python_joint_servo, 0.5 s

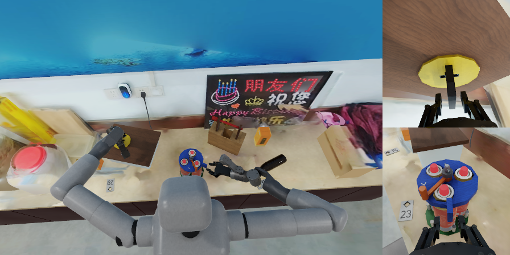R joints 51 91 -85 -129 60 -1 14, 332 -119 201, 45 78 -43, 87 -49 1, 30. L joints -112 56 128 -82 30 -24 -50, 567 429 182, 44 23 -87, -47 88 0, 33. Camera -85 -13 1249, 55 -1 -83, -5 -100 -2
right.servo_j([0.884, 1.588, -1.484, -2.259, 1.042, -0.023, 0.241])
right.gripper.move(0.030)
left.servo_j([-1.950, 0.975, 2.241, -1.423, 0.530, -0.417, -0.879])
left.gripper.move(0.033)

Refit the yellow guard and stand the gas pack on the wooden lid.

left.servo_j([-1.904, 0.974, 2.196, -1.401, 0.552, -0.424, -0.878])
left.gripper.move(0.034)
